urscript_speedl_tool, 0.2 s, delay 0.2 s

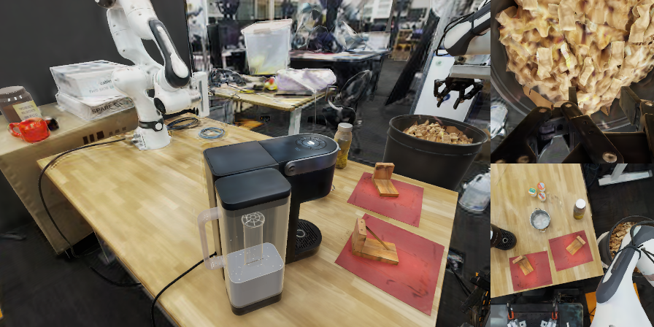R 769 288 921, 9 97 21, -90 -1 43, 48. Camera 542, -1 50 87, 100 2 0

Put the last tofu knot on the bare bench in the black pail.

speedl(in_tool([0.000, 0.000, 0.000, 0.00, 0.00, 0.00]), a=5)
rq_move(115)
